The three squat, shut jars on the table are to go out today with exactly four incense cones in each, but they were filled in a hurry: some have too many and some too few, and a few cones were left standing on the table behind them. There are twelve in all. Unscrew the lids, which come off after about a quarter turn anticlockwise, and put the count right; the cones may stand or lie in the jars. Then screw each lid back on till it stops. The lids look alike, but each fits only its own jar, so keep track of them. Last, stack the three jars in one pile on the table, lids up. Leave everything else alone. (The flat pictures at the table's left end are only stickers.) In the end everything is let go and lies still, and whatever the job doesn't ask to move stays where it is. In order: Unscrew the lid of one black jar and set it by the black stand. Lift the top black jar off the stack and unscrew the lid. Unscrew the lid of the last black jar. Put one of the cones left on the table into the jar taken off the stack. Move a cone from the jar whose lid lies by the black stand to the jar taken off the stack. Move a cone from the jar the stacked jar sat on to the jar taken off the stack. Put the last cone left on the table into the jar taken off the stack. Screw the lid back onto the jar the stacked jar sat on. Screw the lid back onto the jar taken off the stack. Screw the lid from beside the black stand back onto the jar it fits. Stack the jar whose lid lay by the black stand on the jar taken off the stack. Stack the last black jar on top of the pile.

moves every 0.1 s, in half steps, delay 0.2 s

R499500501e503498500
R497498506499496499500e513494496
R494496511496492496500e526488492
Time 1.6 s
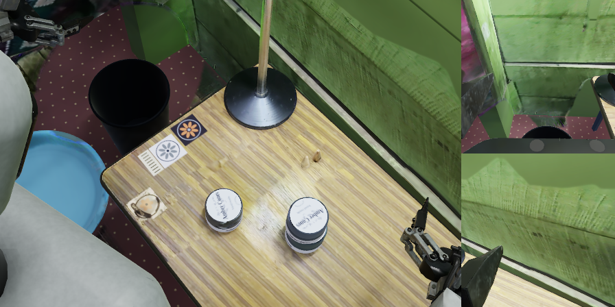C563 R580678316535526590593498464102e498688183 L442680411573529562564500424102e344689290

R492494515493490493500e539482488
R491490520493488490500e549474485
R487490524492484488500e559466483
R484494529488480487500e571458485
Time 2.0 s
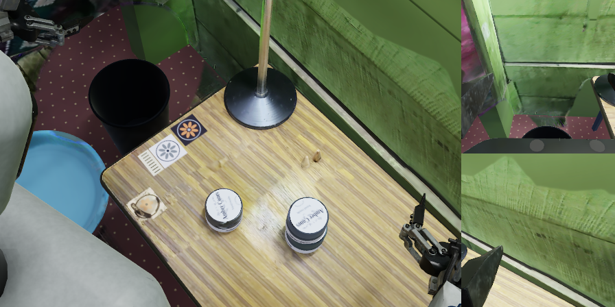C563 R579676318531528591595493469102e503685181 L442680411573529562564500424102e344689290

R478494535486478485500e581450487
R473492539485476484500e588440489
R468496539482474484500e594430494
R463498540481472482500e598422502
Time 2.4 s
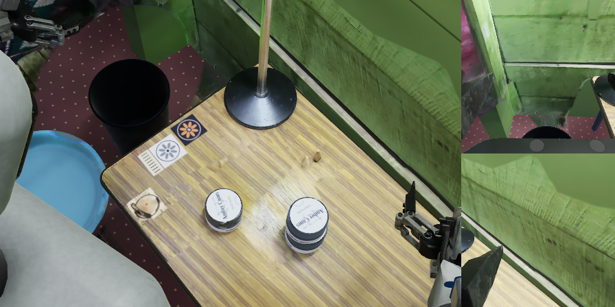C563 R576674325521533592597482484102e518676178 L442680411573529562564500424102e344689290

R460500543479470481500e600414510
R456502544479466481500e601406520
R449506542478466480500e598398531
R446514542477466478500e595392543
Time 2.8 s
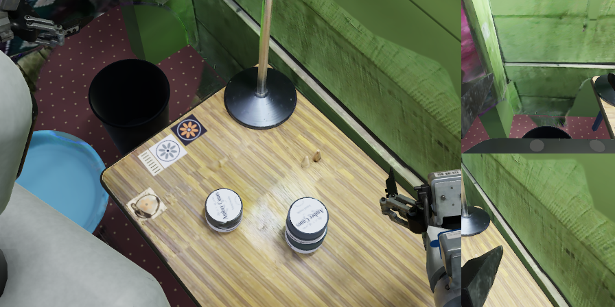C563 R568674333508543590595468507102e538660180 L442680411573529562564500424102e344689290

R439516541477464478500e590386555
R437522538475462479500e583382568
R434526535474462478500e574382582
R433528530474462478500e564382594
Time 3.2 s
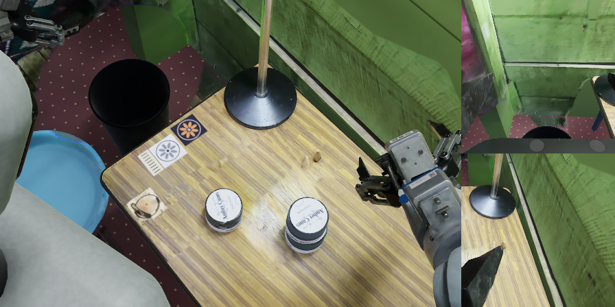C563 R556676342493557582583458536102e556638189 L442680411573529562564500424102e344689290

R427534525474462478500e551382603
R432538518472464476500e538384610
R427542513471462478500e526390621
R428544510472462479500e513396628
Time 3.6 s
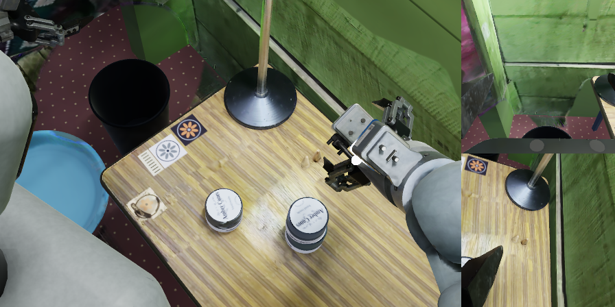C563 R540683348483575564560456567102e569612212 L442680411573529562564500424102e344689290

R431546505475464479500e497404629
R432550498475464479500e486414628
R434552491472466479500e475422631
R438552487474468481500e465432629
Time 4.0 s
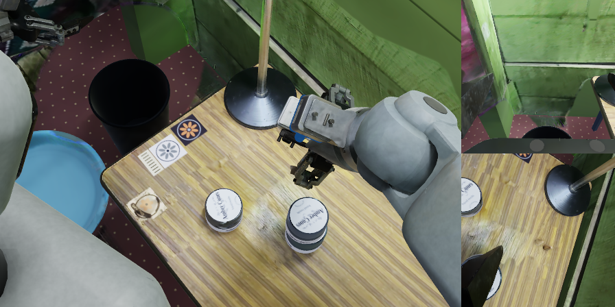C563 R526691350481586547536462585102e570594234 L442680411573529562564500424102e344689290

R441548484477468481500e455442622
R447548479477470481500e450450616
R451548477478472482500e444460610
R455546476481472485500e442468601
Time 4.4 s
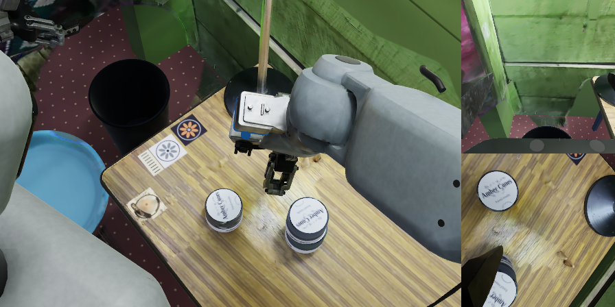C563 R514701347485595527511475596102e563580259 L442680411573529562564500424102e344689290

R460542475481474485500e441476592
R467538473482478487500e442482582
R470534476486480488500e445488570
R477530478488484490500e449490559
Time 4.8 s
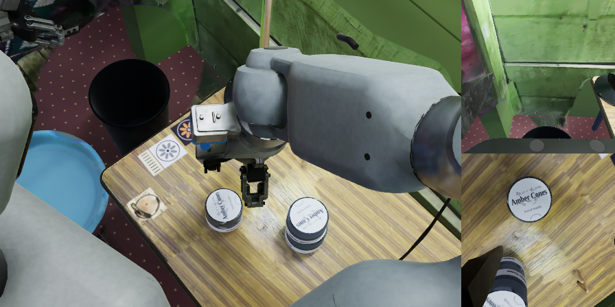C563 R505710342492599511490488599102e551574279 L442680411573529562564500424102e344689290

R479526478489486491500e456494550
R485520484490488493500e465498539
R489514488493492496500e474500527
R493508496497496497500e485500517
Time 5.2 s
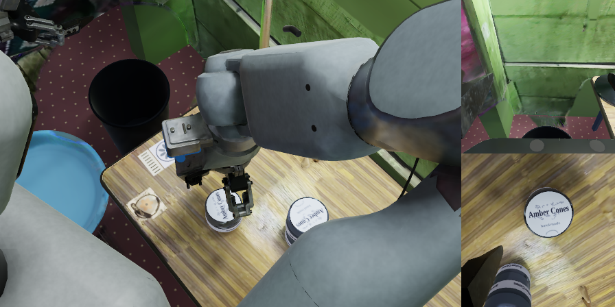C563 R500715337499600502478497598102e542572290 L442680411573529562564500424102e344689290

R497504497e493500507
hold
hold
hold
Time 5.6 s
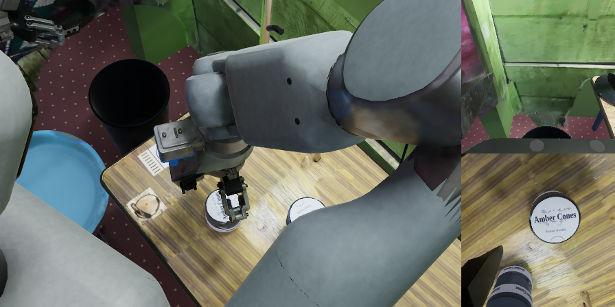C563 R499717336501600500475500597102e539572293 L442680411573529562564500424102e344689290

hold
R494522500499498501476 L515504475500506500476
R490544501500498500476 L530510453500512500476
R494534500499498499482e533550518 L539522439500514500483e470460474
R499512499499498499495e545542499 L537530438500514500500e464452476
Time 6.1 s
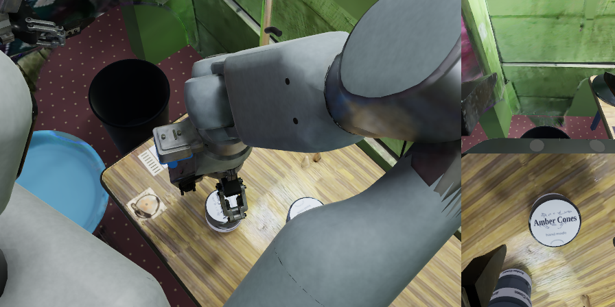C563 R498719336500600500475500597089e539573294 L444681408575529560563500422089e343688289

R494500503 L537538435497516500500
R497498503 L525526457497510500500
L525526460499510501500
Re526522492 L530530450500512500500e485476490
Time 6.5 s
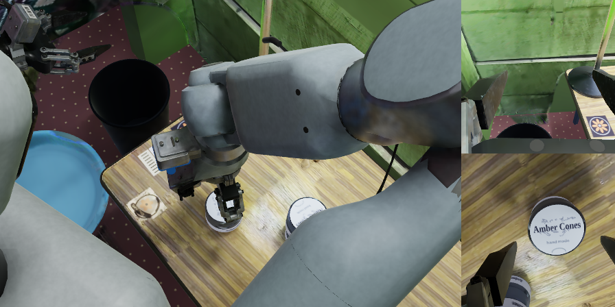C563 R498722336501600500474500597078e544580296 L451686397580529553555500416079e338681285

Re529526492 L536540439499514499500e485474487
R496502501 L524530458499510501500
L524530461497510500500
L530534453500514500500
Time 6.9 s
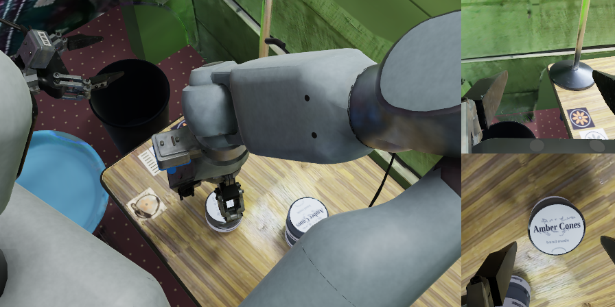C563 R498722336501600500474500597078e547582295 L456692388584529546548500412079e336678282

L533546442497516500500
Re520518492 L521532461497510500500
Re519518494 L521532461499510501500
L528538454500512500500
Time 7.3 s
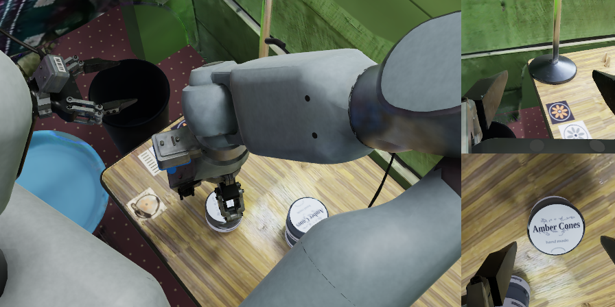C563 R498722336501600500474500597078e547583295 L462698379588528539541500409079e335676282

L533546444499514499500
L521532461497510500500
L522532463499510501500
L528538454500512500500
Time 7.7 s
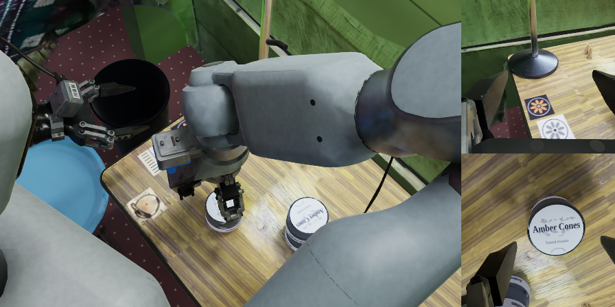C563 R498722336501600500474500597078e549584295 L467704370590528532534500406079e335676282

L533546444499514499500
Re510510496 L521532464500510500500
Re511510495 L521532464499510501500
L528536454500514500500
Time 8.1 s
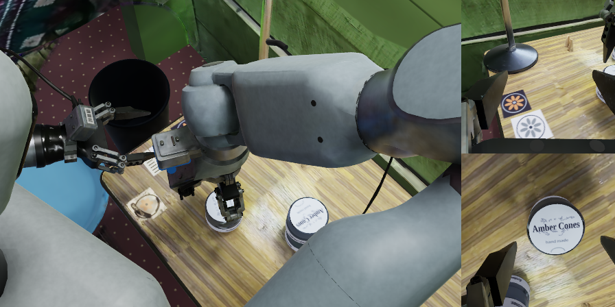C563 R498722336501600500474500597078e550585295 L472711362593528525526500403079e335677284

L533546444499516499500
L521532464499510499500
L521534464499510501500
L527540456500512500500
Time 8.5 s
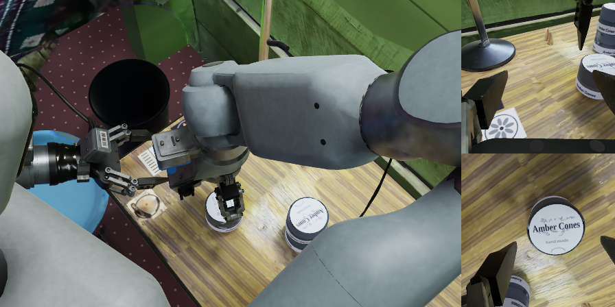C563 R498722336501600500474500597078e551586294 L477718353595528517518500402079e336679286

L530544450500514500500
L522534465499510501500
L518526472499508499500
L516524474499506499500
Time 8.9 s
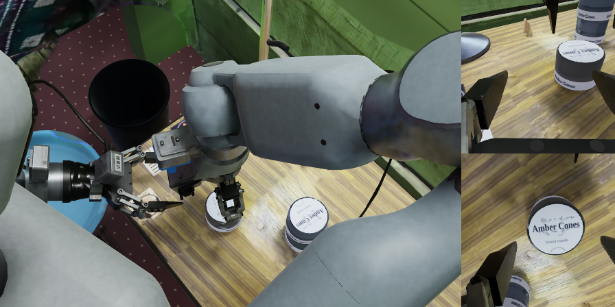C563 R498722336501600500474500597078e551586294 L482725345596528510510500400079e338682288

L515526475499506501500
L513520479500506500500
L512516483
L508514485500504500500
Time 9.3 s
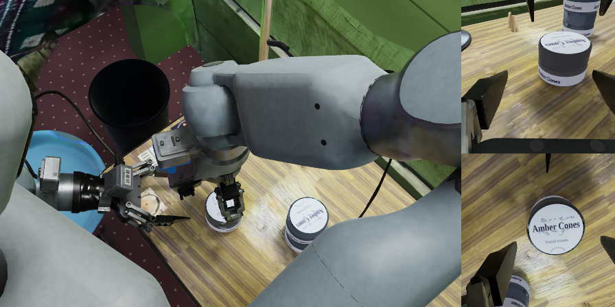C563 R498722336501600500474500597078e551586294 L485729340596528505505500400079e340684289

L507510488
L507510490500504500500
L506512489
L506512489
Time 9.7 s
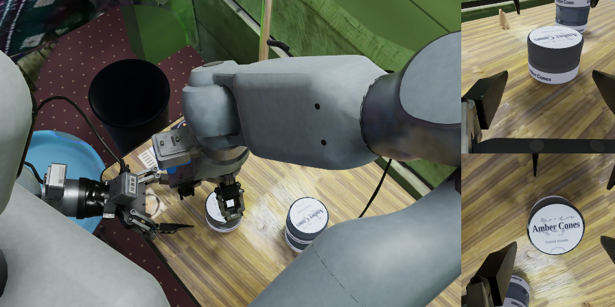C563 R498722336501600500474500597078e551586294 L487732337596528503503500400079e341686289

L504508493500502500500
L503502497
hold
hold
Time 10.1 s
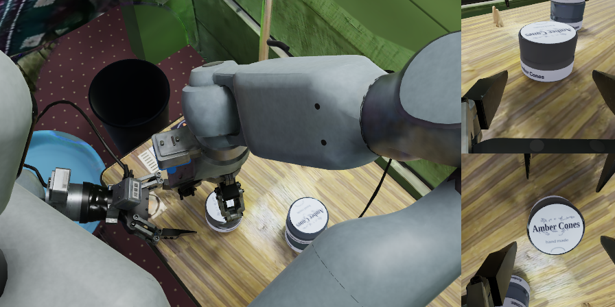C563 R498722336501600500474500597078e551586294 L488733336596528501501500400079e342687290

hold
R499526499 L517508501
R499548499 L530514500
R499556496 L534512501
R500542497 L525510501
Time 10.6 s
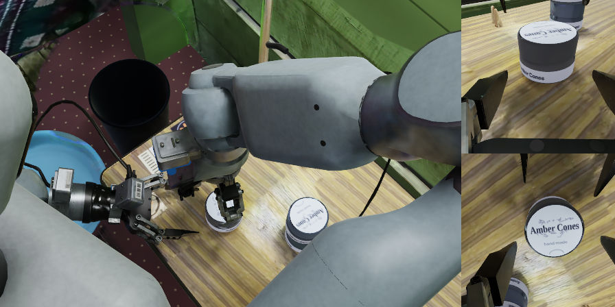C563 R498725337501600500474500597078e551588295 L490734336596528501501500400079e343688290

R501522499 L524508502
R501508499 L524508502
L524506502
Re509508497 L518506502
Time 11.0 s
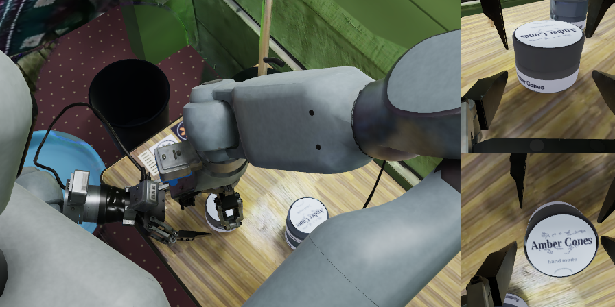C563 R497732336501600500474500597078e551593299 L495736336596528501501500400079e347692291

Re510510496 L516506502
L516506502
L516504502
L516504502
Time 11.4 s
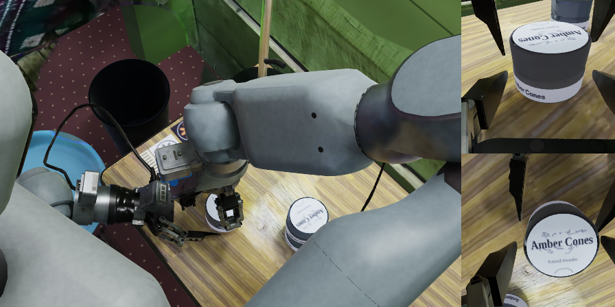C563 R498732336501600500474500597078e552594299 L498737336596528501501500400079e350695291

L510504502
L504502502
hold
hold
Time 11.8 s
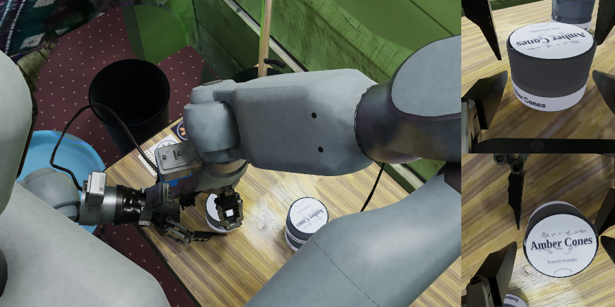C563 R498732336501600500474500597078e552594299 L501738336596527501501500400079e351696292

hold
R500500500500500500494 L501500501500500500494
R500500500500500500494 L501500501500500500494
R500500500500500500487 L501500499500500500487
R500500500500500500487 L501502499500500500487
R500500500500500500487 L500500500500500500487
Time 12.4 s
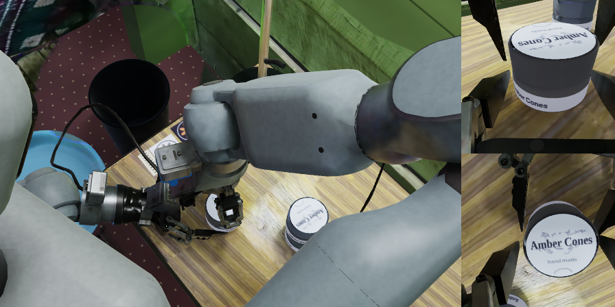C563 R498732336501600500474500597071e552594299 L501738336596528501501500400071e352696292

R500500500500500500487 L500500500500500500487
R500500500500500500487 L500500500500500500487
R500500500499502501487 L500500500500500500494
R500500500499500501494 L500500500500500500494
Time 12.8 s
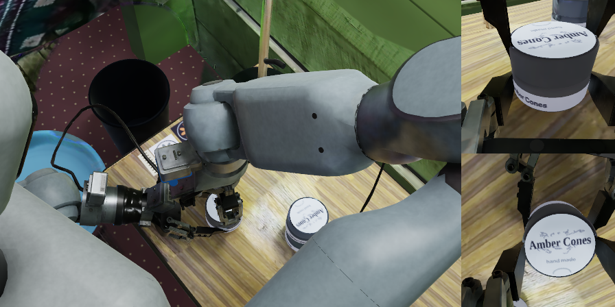C563 R498732336501600500474500597060e552594299 L501738336596528501501500400062e352696292

R500500500500500500494 L500500500500500500494
R500500500500492500494 L500500500500500500504
R500500500500482500504
R500500500500468500500
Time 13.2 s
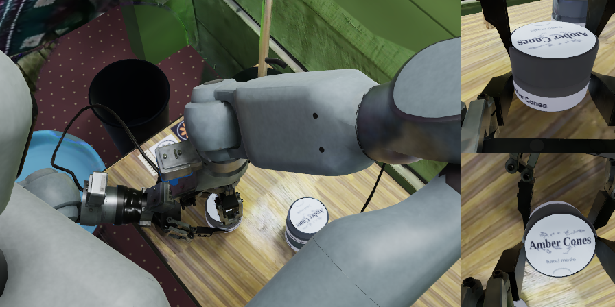C563 R498732336501600500473501596060e552594299 L501738336596528501501500400062e352696292

R500500500500458500500
R500500500500454500500e504504499
R500500500500452500500e510512496
R500500500500454500500
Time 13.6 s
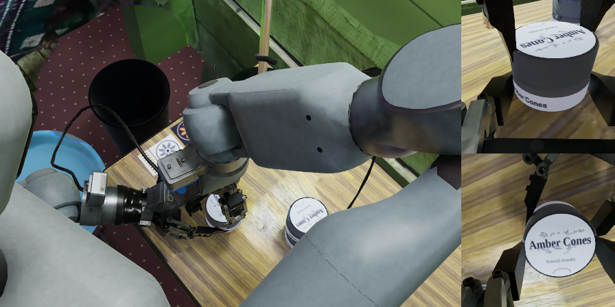C563 R498732336501600500451500587060e550592299 L501738336596528501501500400062e352696292

R500500500500452500500
R500500500500452500500e506508497
R500500500500452500500e514516495
R499500499499452501500
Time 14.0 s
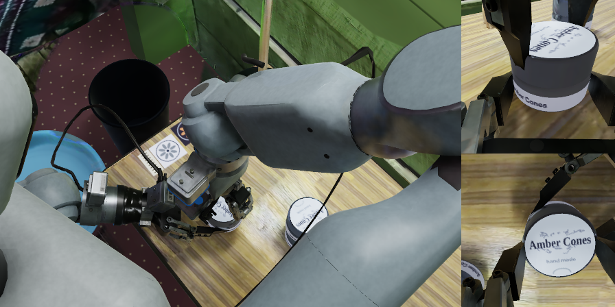C563 R498732336501600500424500565060e550592299 L501738336596528501501500400062e352696292

R500500500500452500500
R500500500500452500500
R500500500500452500500e516520493
R500500500500452500500e523528492
